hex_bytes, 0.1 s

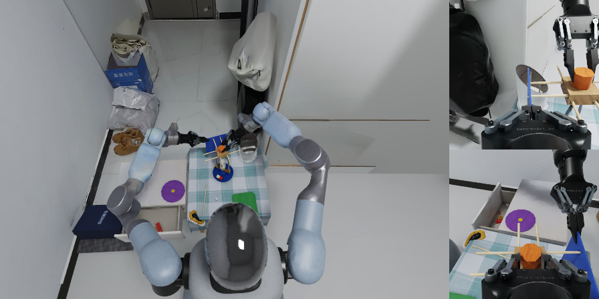R -32 1052 675, -67 71 -22, -30 1 96, 32. L -109 1078 751, 83 49 27, 31 0 -95, 3. Camera 1327, -1 84 54, 100 2 0

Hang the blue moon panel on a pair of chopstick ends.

800800800800800800FFF800800800800800800FFF
